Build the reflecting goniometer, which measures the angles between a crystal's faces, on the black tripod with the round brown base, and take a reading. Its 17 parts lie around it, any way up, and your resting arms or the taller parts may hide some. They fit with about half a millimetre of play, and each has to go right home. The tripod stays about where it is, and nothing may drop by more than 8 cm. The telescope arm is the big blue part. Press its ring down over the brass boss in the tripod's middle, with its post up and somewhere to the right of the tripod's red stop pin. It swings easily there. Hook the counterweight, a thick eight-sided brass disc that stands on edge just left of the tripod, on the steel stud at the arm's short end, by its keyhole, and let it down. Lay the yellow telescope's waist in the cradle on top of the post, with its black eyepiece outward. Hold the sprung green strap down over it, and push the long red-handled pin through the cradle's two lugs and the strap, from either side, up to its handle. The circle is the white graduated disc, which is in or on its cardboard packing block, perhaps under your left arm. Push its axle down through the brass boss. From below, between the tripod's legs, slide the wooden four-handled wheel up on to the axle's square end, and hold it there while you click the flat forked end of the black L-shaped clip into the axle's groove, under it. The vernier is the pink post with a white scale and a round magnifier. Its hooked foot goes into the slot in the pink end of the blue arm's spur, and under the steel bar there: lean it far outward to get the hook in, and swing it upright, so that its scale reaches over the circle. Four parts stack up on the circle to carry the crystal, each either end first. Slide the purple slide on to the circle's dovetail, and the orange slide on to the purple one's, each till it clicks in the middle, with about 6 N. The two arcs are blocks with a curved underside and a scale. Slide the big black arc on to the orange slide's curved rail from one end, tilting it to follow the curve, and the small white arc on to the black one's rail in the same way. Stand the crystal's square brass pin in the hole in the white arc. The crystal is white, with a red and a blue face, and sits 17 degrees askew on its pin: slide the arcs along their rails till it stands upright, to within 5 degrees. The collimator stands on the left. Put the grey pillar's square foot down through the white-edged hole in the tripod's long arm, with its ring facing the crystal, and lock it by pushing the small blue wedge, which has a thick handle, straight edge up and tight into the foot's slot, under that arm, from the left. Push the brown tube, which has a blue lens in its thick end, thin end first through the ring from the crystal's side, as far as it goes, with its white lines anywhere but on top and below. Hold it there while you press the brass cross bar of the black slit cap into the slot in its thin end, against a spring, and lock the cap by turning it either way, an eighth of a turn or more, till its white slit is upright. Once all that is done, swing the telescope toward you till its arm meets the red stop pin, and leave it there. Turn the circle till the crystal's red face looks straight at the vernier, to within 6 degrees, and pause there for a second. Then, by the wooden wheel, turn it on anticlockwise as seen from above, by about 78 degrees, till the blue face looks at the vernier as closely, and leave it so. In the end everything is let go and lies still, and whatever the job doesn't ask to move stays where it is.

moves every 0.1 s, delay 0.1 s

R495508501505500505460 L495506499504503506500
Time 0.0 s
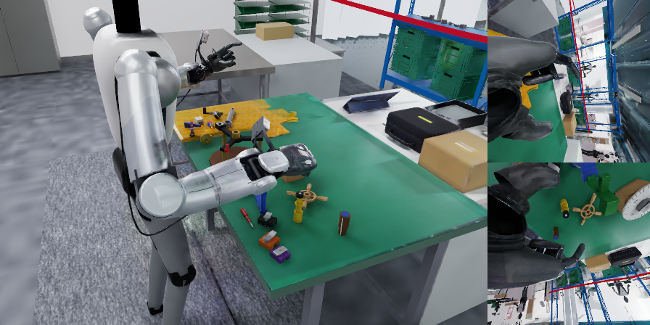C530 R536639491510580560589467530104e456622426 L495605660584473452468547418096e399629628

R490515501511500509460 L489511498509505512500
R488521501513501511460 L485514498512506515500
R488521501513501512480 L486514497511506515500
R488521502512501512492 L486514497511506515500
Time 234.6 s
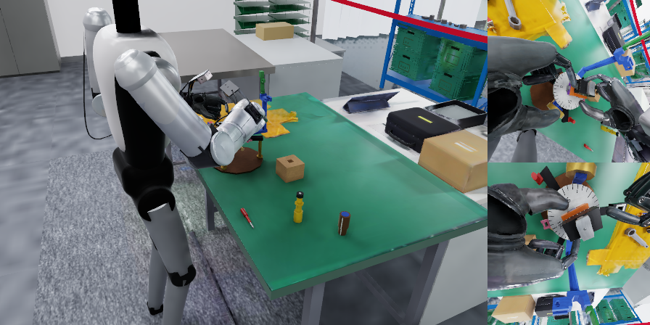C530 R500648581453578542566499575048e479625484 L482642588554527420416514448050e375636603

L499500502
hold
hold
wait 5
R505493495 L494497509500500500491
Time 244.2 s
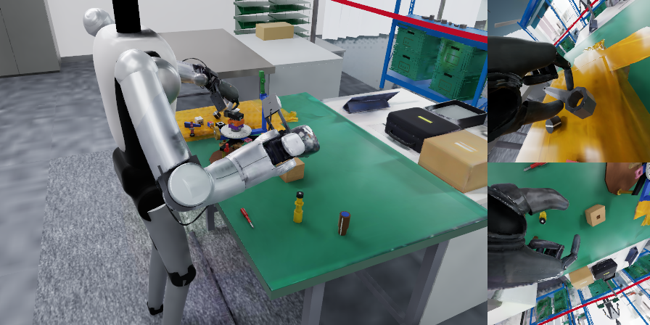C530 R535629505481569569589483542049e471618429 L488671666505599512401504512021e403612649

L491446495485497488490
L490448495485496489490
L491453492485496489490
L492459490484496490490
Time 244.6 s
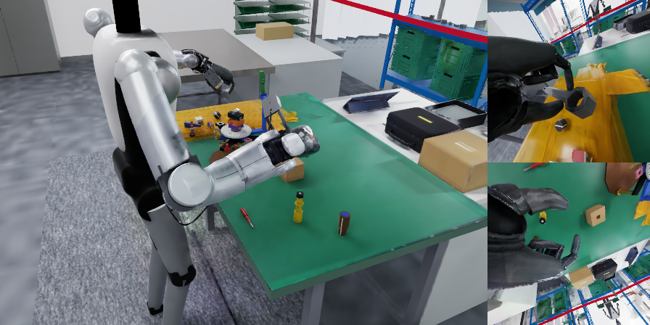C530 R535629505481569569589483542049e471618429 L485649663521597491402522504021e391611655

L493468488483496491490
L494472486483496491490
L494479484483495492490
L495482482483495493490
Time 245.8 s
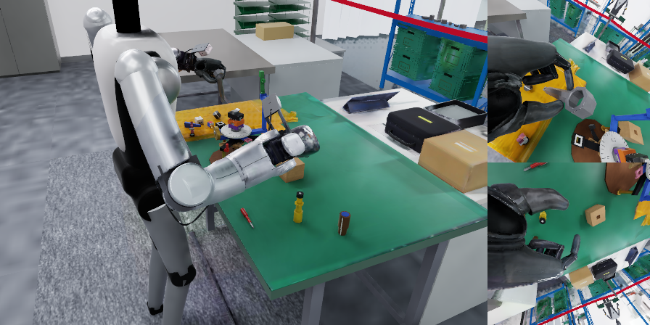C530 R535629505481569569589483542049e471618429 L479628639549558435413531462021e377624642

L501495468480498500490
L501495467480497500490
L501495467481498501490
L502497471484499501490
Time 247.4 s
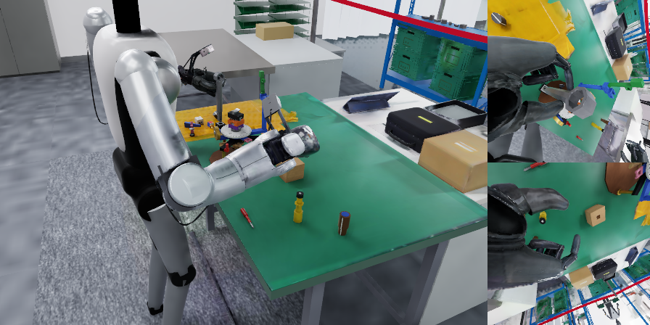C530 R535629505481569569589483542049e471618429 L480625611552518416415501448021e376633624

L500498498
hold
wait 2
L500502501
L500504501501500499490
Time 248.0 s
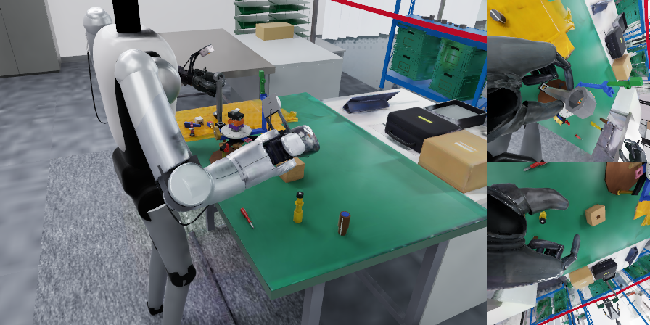C530 R535629505481569569589483542049e471618429 L480625611552517416415501448021e376632625

L500507502502500499490
L500505501
L500502500e499498505
Le500498505
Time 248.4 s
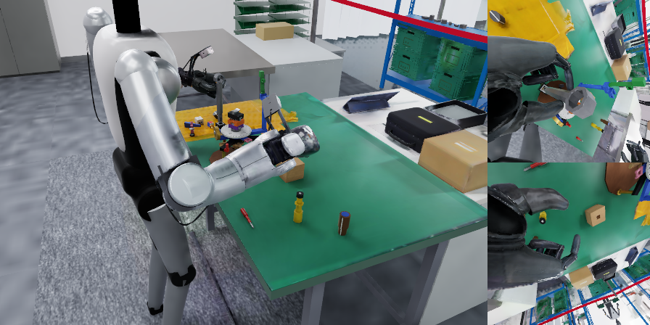C530 R535629505481569569589483542049e471618429 L480626611552518416415503448021e375632625

hold
hold
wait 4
L501500501501500499490
hold
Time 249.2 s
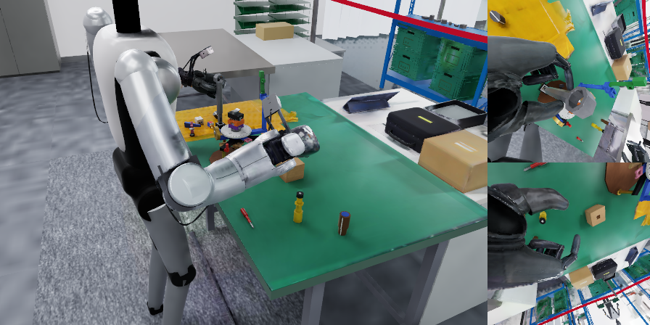C530 R535629505481569569589483542049e471618429 L480626611552518416415503448021e375632626

L501503501
L500503500
L500503500
L500503500
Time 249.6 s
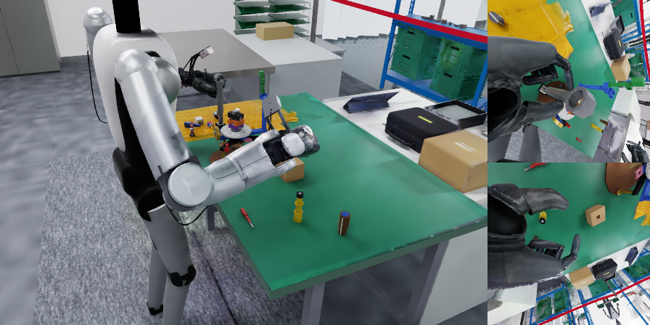C530 R535629505481569569589483542049e471618429 L481626611552518417415504448021e375632627

L500504500
L500504500e499497506
L499504500e498497507
L499504501
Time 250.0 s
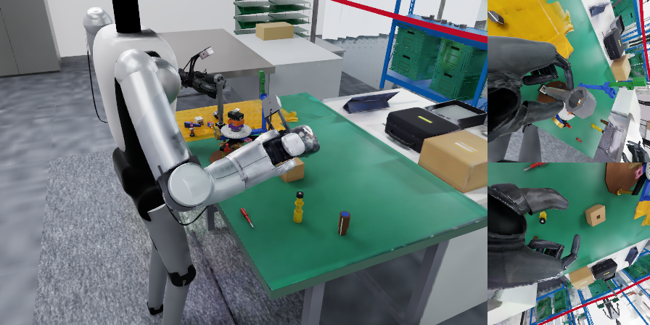C530 R535629505481569569589483542049e471618429 L481627611552518417415504448021e375631627

L500503500
L500503499
L500504500
L500504500
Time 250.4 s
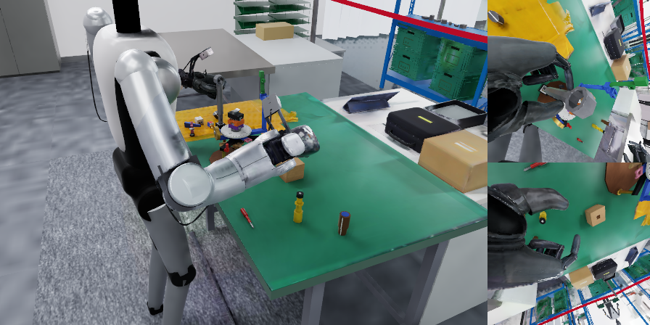C530 R535629505481569569589483542049e471618429 L481627611552518417415504448021e375631628

L500505500
L500506500
L500505500
L500503500
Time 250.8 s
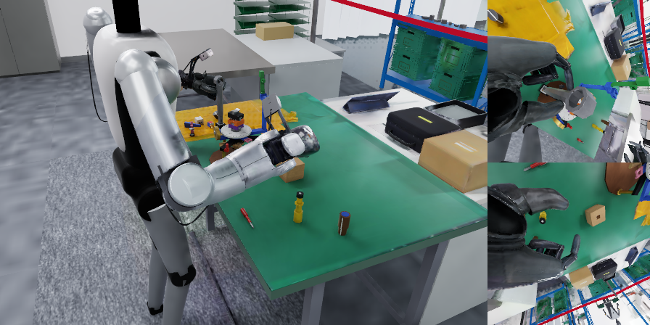C530 R535629505481569569589483542049e471618429 L481628611552518416415504448021e375631628

L500502500
L500502500
L500502500
L500502500
L500502500
L500502500
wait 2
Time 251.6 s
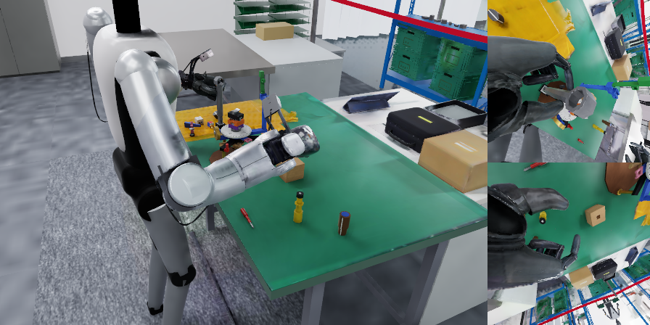C530 R535629505481569569589483542050e471618429 L481629611552518417415504448021e375631628

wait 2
L500503500500500499490
L500506500
L500509500
L500510500
L500510499
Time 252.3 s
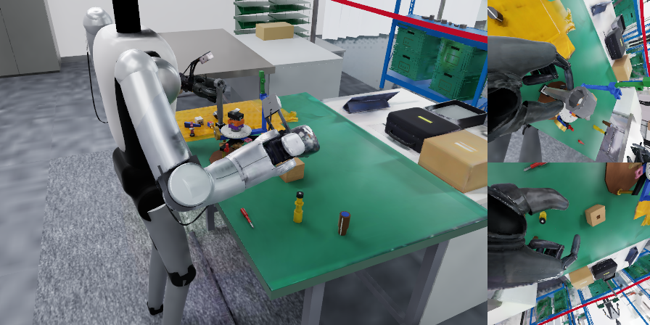C530 R535629505481569569589483542050e471618429 L481632611552518417415505448021e375631627

L500509499
L500506499
L500505499
L500505499
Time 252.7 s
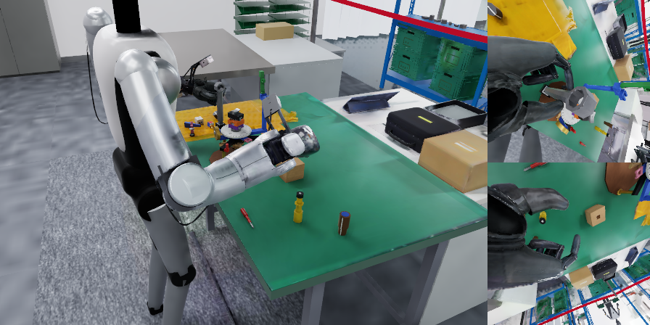C530 R535629505481569569589483542050e471618429 L481635611552518417415505447021e374632627

L500504499
L500504499
L500504499
L500504499
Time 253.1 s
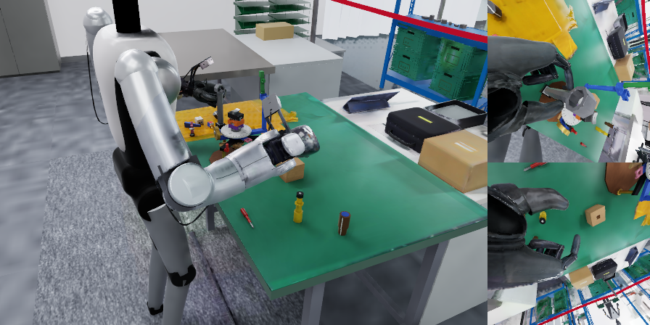C530 R535629505481569569589483542050e471618429 L481637611552518417415505447021e375632627

L500503499
hold
hold
hold
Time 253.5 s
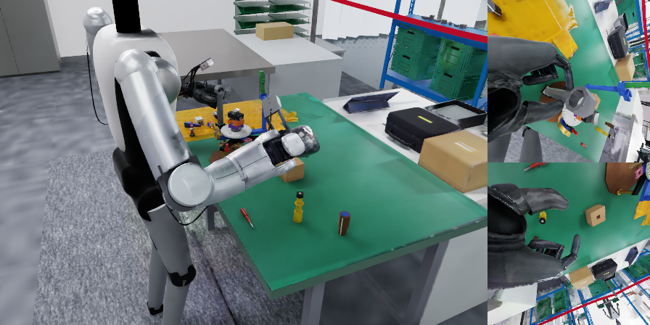C530 R535629505481569569589483542050e471618429 L481637611552518417415505447021e375632626

hold
L500500500500500499518
L500500500499500499518
L500500500499500500514
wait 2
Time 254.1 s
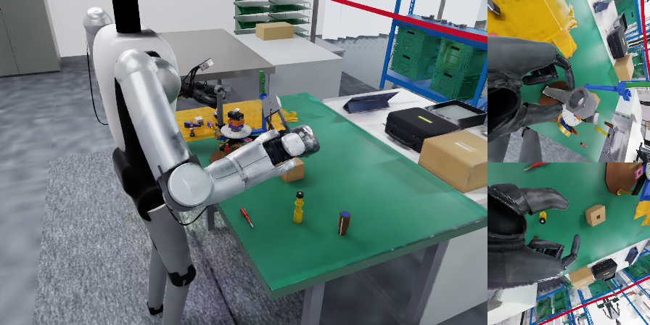C530 R535629505481569569589483542050e471618429 L481638611552517417415505448031e374632627

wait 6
L494498509
L488496518
L482500527502498502500
L479504529503496503500
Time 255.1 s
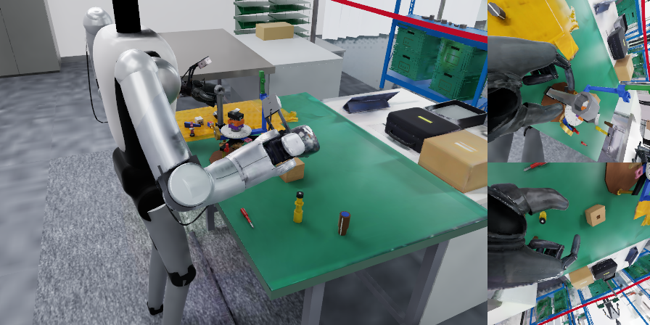C530 R535629505481569569589483542050e471618429 L477637617553517417415504447031e371630629

L481505525503497503500
L481511521505495506500
L480518521507492508500
L483519517506492508500
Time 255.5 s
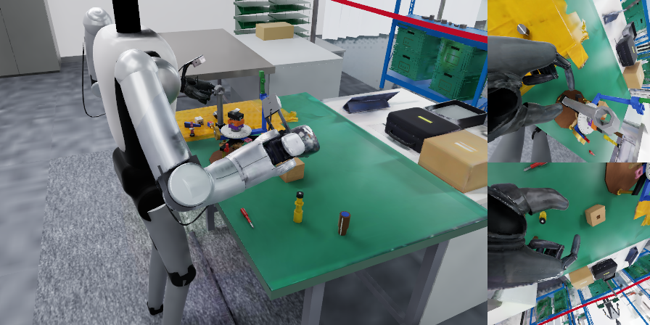C530 R535629505481569569589483542050e471618429 L470640626557525422419502442031e364628632

L482519516505492508500
L480520518507492509500
L483518516506493508500
L483518516506493508500
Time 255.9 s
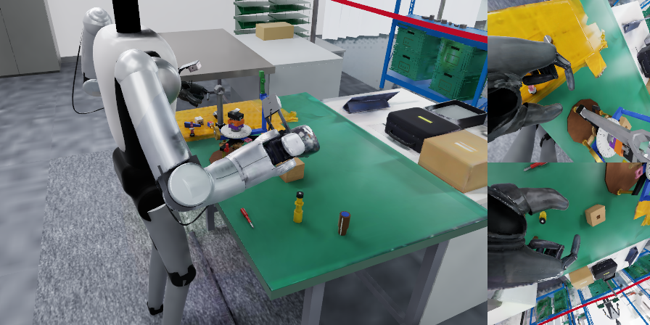C530 R535629505481569569589483542050e471618429 L463647632561538431426498433031e357625632

L481521519507491509500
L483518516506492507500
L483517515505493507500
L480520519506492509500
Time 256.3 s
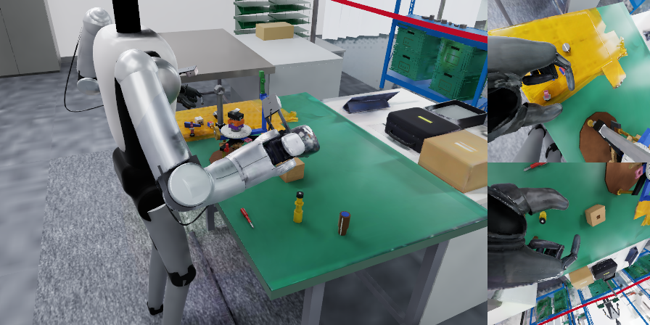C530 R535629505481569569589483542050e471618429 L456655639564550441434496425031e352624631

L483518517506493508500
L483519516506492508500
L480521519507491509500
L482518516505493508500
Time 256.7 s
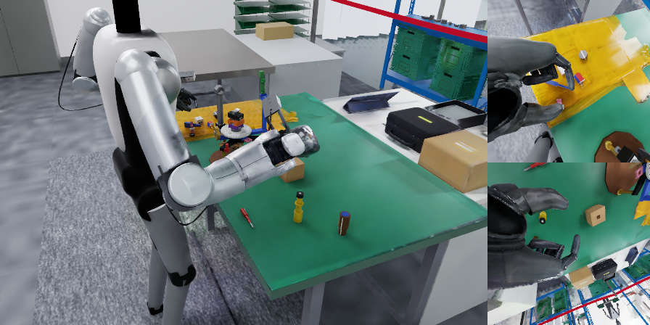C530 R535629505481569569589483542050e471618429 L449662646563562454443496418031e349622630

L483518516505493508500
L483519518507492508500
L484518516506492507500
L491511508503496504500
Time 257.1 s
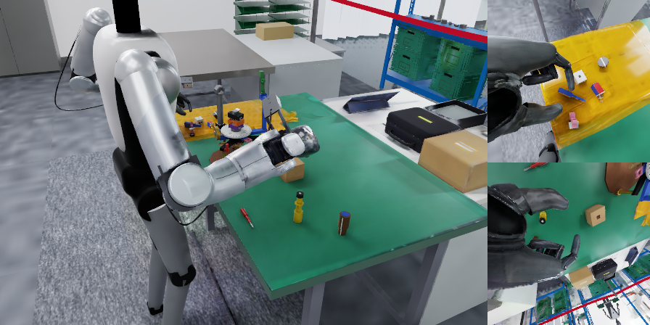C530 R535629505481569569589483542050e471618429 L442669653560572466453498412031e347622629

L492509506502497504500
L491509508503496504500
L491509508503496504500
L493508506502497503500
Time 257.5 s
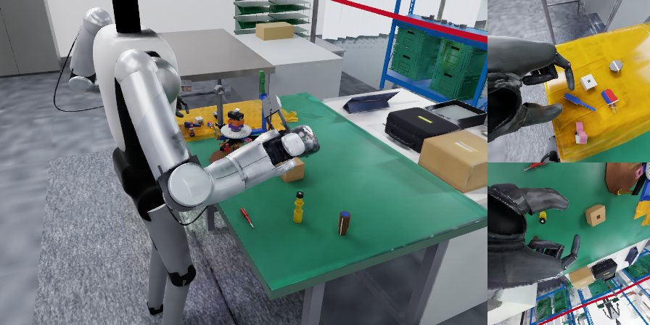C530 R535629505481569569589483542050e471618429 L439673656557577472457499410031e346622629

L495506505502498502500
L496506504501498502500
L496505503501498502500
L497504503502498502500
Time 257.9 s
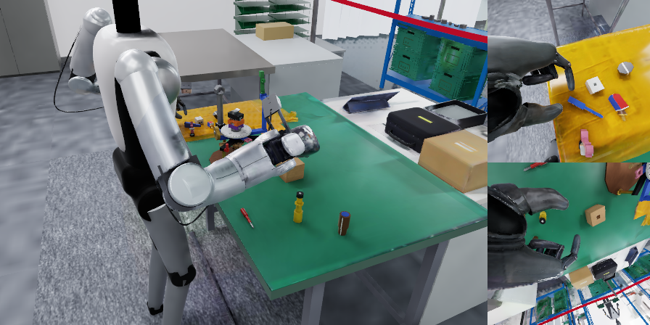C530 R535629505481569569589483542050e471618429 L437675658556579475460499408031e346622628

L497504503
L497505503501498501500
L498503502
L499502501
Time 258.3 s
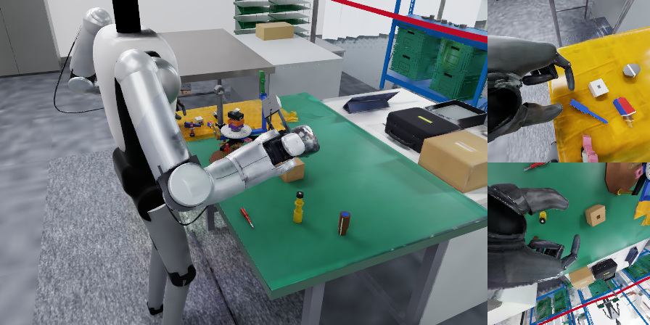C530 R535629505481569569589483542050e471618429 L436677659555581478463500407031e346622628

hold
hold
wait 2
L504507498500500500491
L507512497500501500491
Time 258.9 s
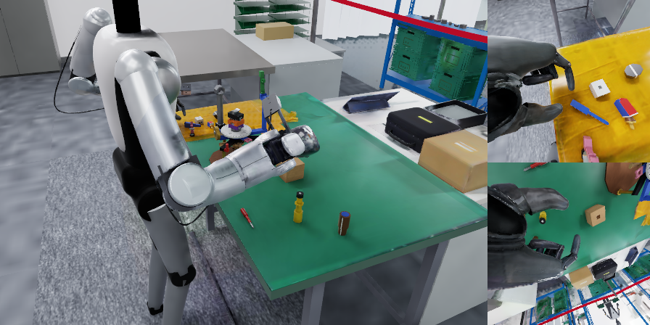C530 R535629505481569569589483542050e471618429 L436677659555581478463500407031e346623627

L506509497
L505507498
L505508498
L505508498
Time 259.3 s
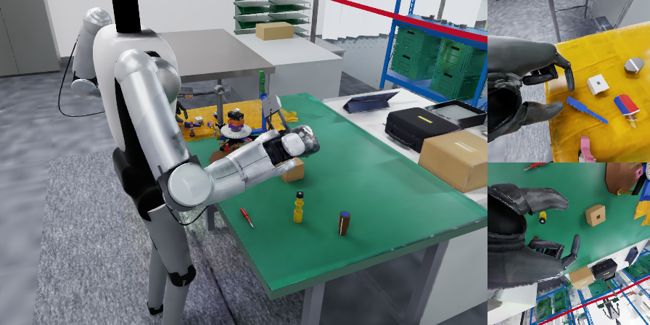C530 R535629505481569569589483542050e471618429 L438682658554581477462500408026e350625627

L505506499
L504505499
L503504499
L502504498
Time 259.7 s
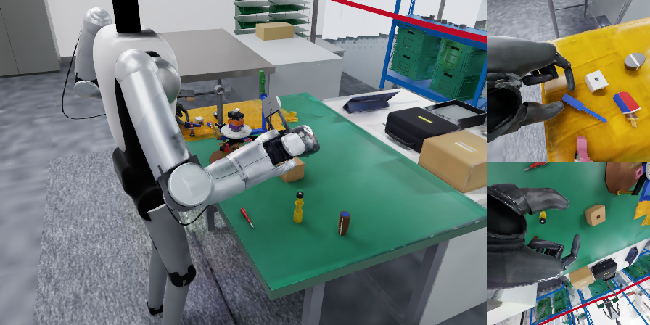C530 R535629505481569569589483542050e471618429 L439684658555581477462500407026e352626626

L503504498
L503504499
L502502500
Le501502495
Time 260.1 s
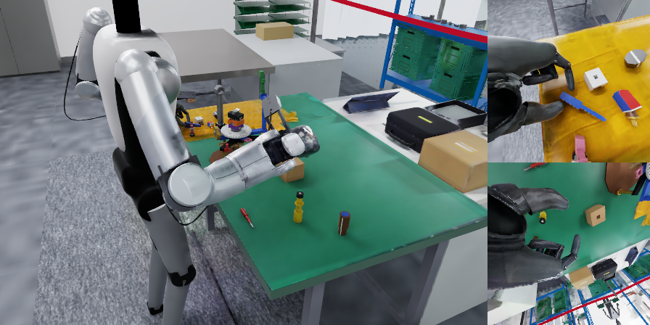C530 R535629505481569569589483542050e471618429 L440685658555581477462500407026e353627625

Le501502495
hold
hold
hold
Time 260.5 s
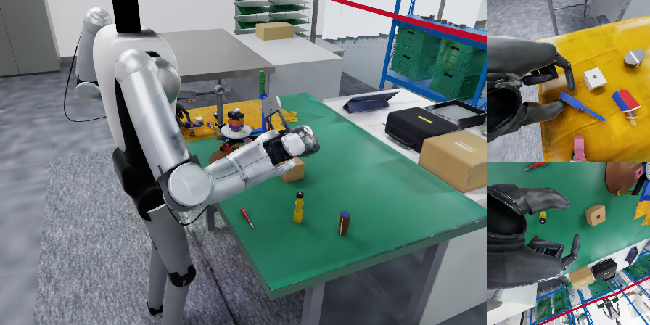C530 R535629505481569569589483542050e471618429 L440685657555581478462500407026e353627624

L499501500500500501476
L500501500500500501476
L500500500500500500492
L500500499500501500492
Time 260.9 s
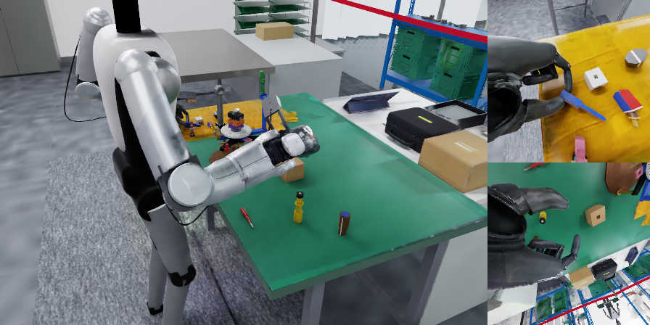C530 R535629505481569569589483542050e471618429 L440685658554581478462500407011e353627624

L500500499500500500492
hold
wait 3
L500495500
L500490500
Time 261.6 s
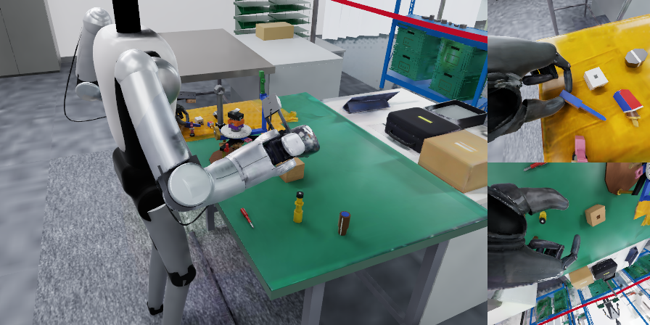C530 R535629505481569569589483542050e471618429 L440685657554581478462500407011e353627624

L500487501
L500487501
L500487501
L500487501
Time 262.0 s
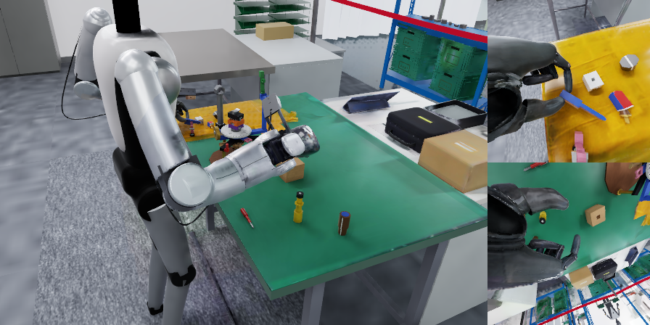C530 R535629505481569569589483542050e471618429 L440680657554581478462500407011e351626625

L500492501
L500497501
hold
hold
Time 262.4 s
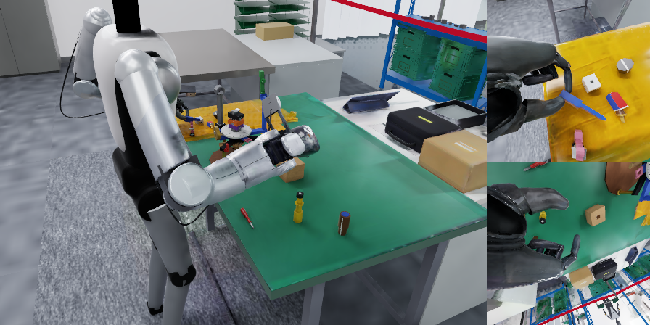C530 R535629505481569569589483542050e471618429 L440678657554581478462500407011e350625626

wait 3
L511489490501507499492
L522478479502514498492
L529474475502518497492
L529477475502518498492
L528483476502517498492
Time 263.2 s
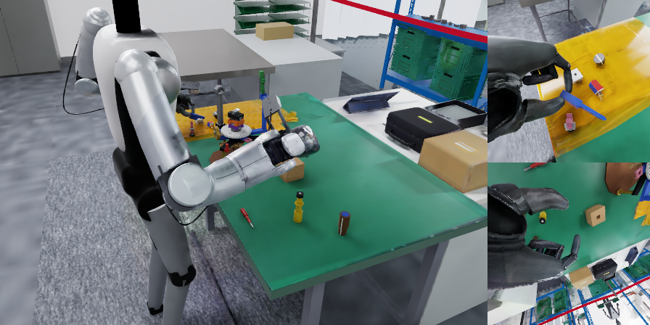C530 R535629505481569569589483542050e471618429 L450669648550580467442502418011e353625630

L528489476502516497492e518506503
L518495485502510498492e512506498
L517501486501509498492
L517505484501511499492
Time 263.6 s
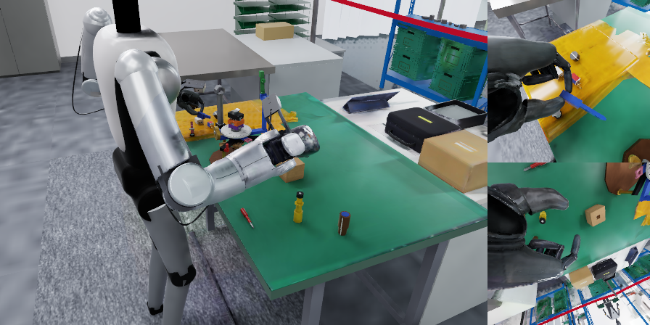C530 R535629505481569569589483542050e471618429 L457666641546580461430506429011e358626632

L518505484501510499492
L511503491501505499492
L509503492501505499492
L509504491501506499492
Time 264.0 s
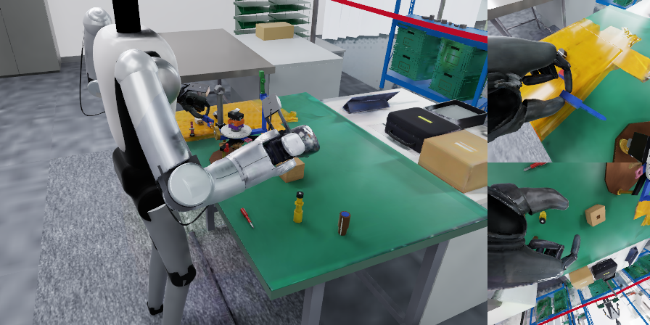C530 R535629505481569569589483542050e471618429 L463668636543580457423508437011e363627632

L509504491500505499492e510505495
L508504493500504499492e508505494
L507503495500503499492
L506502496
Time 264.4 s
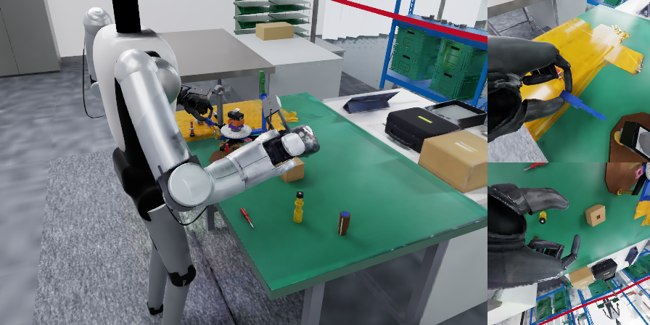C530 R535629505481569569589483542050e471618429 L466669633541579455418509443011e366628631

L505503495501503500492
L505503495501503500492
L505502495500503500492
L504502495
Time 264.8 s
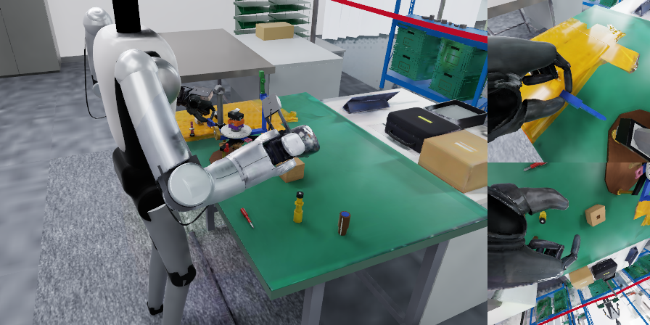C530 R535629505481569569589483542050e471618429 L468670632539580454417510445011e368629631

L502501497
L501501498
hold
hold
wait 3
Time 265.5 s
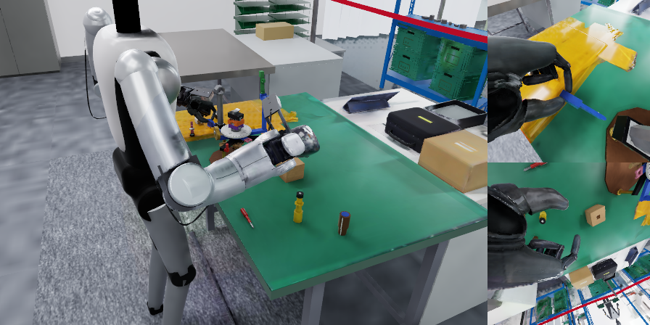C530 R535629505481569569589483542050e471618429 L468670631539580453416509446011e369629631

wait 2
L501500498
L502500497500501499492
L502501496
L502501496
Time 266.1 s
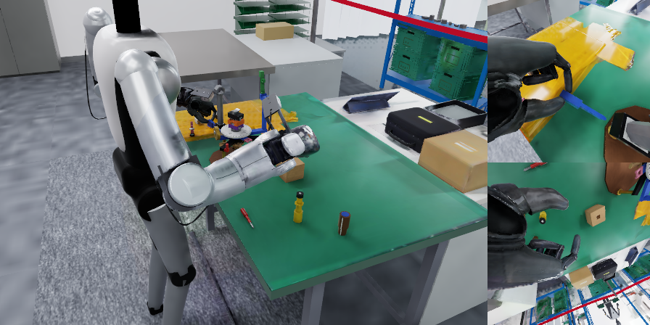C530 R535629505481569569589483542050e471618429 L469671630539579453416510447011e369629631

L501500497
hold
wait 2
L502499499
L502499498501500499492
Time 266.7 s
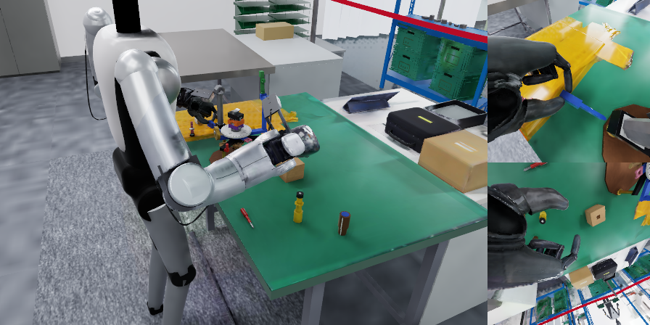C530 R535629505481569569589483542050e471618429 L469671629539579453416510447011e369629631

L503499497
L502499497
L502498497
L502498497
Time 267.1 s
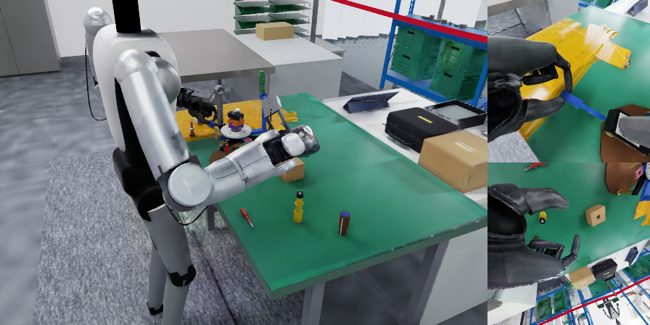C530 R535629505481569569589483542050e471618429 L470671628539579454416511447011e370630630

L502498497
L502498497
L502498497
L502498497
